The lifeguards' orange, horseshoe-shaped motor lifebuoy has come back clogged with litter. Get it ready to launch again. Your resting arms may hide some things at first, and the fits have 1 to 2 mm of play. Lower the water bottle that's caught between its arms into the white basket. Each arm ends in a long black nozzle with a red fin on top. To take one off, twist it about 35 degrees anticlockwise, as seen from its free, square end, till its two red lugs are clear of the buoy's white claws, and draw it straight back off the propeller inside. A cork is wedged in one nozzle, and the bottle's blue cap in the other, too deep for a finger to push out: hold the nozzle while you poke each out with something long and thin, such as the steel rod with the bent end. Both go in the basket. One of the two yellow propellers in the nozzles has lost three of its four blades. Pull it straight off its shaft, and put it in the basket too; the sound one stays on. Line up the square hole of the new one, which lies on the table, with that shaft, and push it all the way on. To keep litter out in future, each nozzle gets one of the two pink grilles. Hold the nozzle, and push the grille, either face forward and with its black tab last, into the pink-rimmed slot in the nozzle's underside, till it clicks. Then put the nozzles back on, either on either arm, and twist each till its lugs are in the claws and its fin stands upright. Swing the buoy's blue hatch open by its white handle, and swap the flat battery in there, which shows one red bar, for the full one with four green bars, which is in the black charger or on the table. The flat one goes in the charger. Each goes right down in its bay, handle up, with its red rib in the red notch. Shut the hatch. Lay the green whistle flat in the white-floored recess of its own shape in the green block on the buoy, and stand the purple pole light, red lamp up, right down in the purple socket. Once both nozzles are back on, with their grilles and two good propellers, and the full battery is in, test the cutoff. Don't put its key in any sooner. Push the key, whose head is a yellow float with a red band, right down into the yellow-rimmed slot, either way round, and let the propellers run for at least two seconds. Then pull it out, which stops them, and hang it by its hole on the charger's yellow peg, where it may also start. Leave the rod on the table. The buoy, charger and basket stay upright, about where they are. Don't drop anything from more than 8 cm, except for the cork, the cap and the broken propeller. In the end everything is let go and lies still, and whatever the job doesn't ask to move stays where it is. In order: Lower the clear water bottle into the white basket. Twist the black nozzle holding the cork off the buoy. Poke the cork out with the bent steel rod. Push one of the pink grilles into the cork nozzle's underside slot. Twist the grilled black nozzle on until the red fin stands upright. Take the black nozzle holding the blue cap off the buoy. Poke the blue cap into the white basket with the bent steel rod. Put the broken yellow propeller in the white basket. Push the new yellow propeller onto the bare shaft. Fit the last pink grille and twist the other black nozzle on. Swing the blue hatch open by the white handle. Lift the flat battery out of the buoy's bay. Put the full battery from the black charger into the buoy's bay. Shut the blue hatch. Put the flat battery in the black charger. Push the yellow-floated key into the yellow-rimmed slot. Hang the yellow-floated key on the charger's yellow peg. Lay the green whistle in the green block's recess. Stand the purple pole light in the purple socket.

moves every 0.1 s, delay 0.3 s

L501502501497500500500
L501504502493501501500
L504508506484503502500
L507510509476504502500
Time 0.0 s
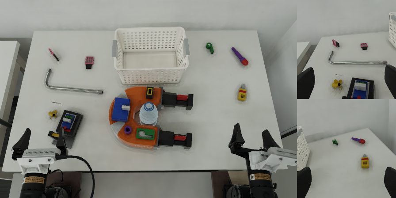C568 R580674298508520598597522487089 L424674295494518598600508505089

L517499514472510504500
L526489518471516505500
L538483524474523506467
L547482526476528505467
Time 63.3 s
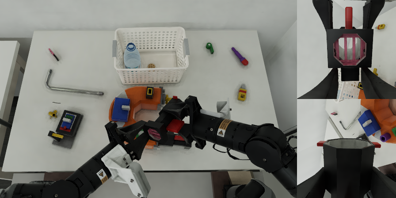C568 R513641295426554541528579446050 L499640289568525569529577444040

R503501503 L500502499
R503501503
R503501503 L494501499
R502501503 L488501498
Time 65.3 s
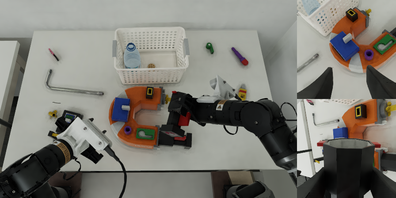C568 R522655307441575529577563494050 L464660294539571559575512435041

R516529512515469473490 L512495503496500492500
R516529512515469473490 L514493503499501492500
R515529514516469473490 L515492503500501492500
R516531514516469473490 L515492503500501492500
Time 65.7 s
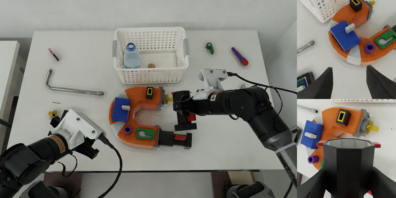C568 R529667314459587526588531535050 L462662294538576553579504438041

R517535513516469472490 L515492503501501492500
R518536513516469472490 L515492503501501492500
R518537515516469471490 L513492503501500493500
R519536516516470471490 L510494502501500495500
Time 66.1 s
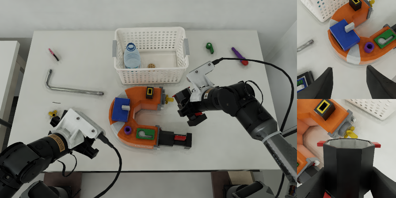C568 R533676320473591531578502563050 L462662294539576552578503438041

R518535516516471472490 L506496501501500497500
R518534516516471473490 L503498501
R516531515515473475490
R514528514514474476490
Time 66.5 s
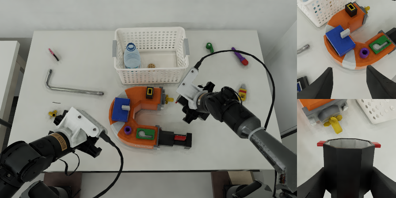C568 R539689326489591540549470582050 L465660295542574553578500437041

R501523512512480483490
R488520510510485489490
R482510506506492494490
R482502503504496496490
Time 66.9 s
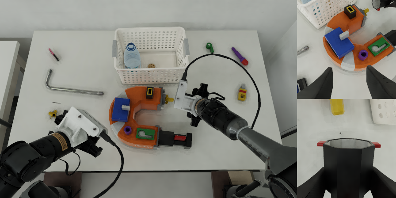C568 R543701332497586552516450585050 L466660295543573553578499438041

R490495502503499496490
R495495501502501496490
R501495500502502496490
R505495500501502496490
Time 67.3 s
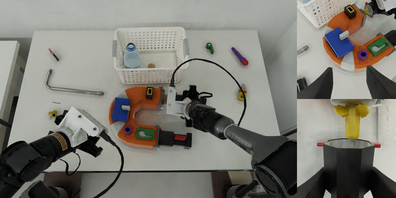C568 R534705333493583555507445583050 L466660295543573553578499438041

R507495500501502496490
R507495500501502496490
R507495500502502496490
R508495499502502496490
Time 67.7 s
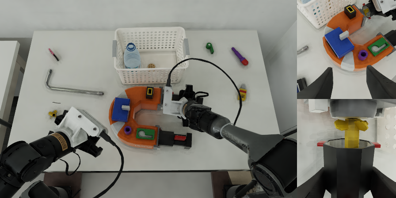C568 R533705334493583555507445583050 L466660295543573553578499438041

R508496500501502496490
R507496500501501496490
R505496500501500497490
R502496501
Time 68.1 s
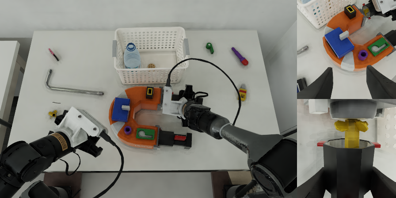C568 R534705333495583555508445583050 L466660295543573553578499438041

R500496501
R500496501
R499497501
R499498501
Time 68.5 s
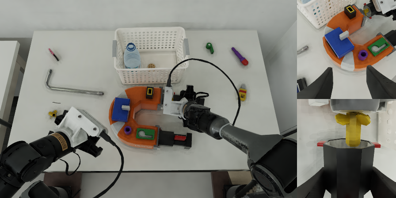C568 R535705333497583555507445583050 L466660295543573553578499438041

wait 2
R498498501501499501490
R495497501500498502490
R493497501
R491498501
R492499501
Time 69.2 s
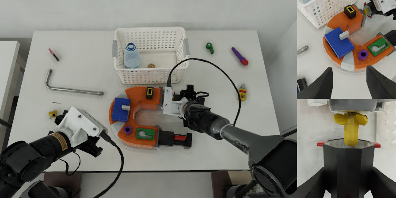C568 R535704333497583556507444583050 L466660295543573553578499438041

R495500501
R498502500
R499502500
R499502500
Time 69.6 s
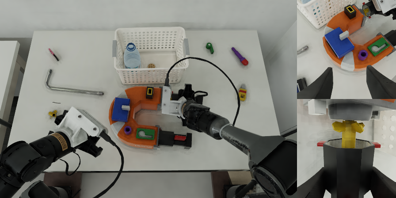C568 R533703334495583556505444583050 L466660295543573553578499438041

R499502500
R499502500
R499502500
R499502500
R500502500
hold
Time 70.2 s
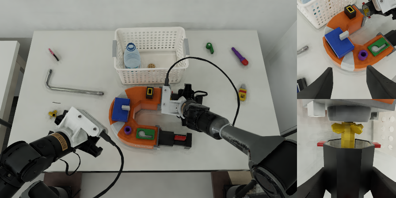C568 R533703334495583556506444583050 L466660295543573553578499438041

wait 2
R497500500
R494500501
R494500501
R494500501
R493500501
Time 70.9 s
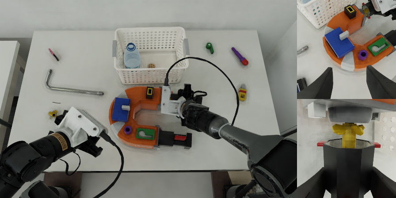C568 R532703334495583556506445583050 L466660295543573553578499438041

R494500500
R494500500
R494500501
R495499501
